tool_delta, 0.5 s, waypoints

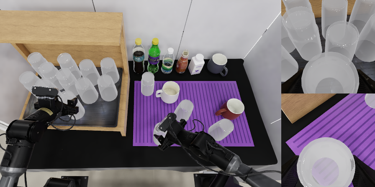R 83 718 205, -47 77 43, 68 0 74, 60. L -278 597 287, 9 67 74, 99 1 -13, 60. Camera 865, -1 89 46, 100 1 0

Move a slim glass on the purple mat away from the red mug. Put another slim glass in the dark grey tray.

R533487512503506497459 L511474512508503492459
